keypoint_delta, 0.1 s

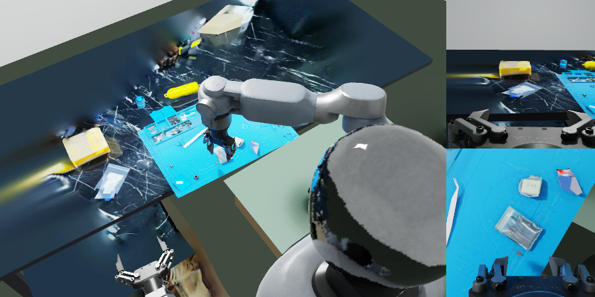R -6 1075 748, 3 100 5, 87 0 -49, 56. L -216 1015 428, -42 28 86, 90 -2 44, 103. Camera 1128, 0 81 59, 100 0 0

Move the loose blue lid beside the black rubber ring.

R448500470491499512506500482
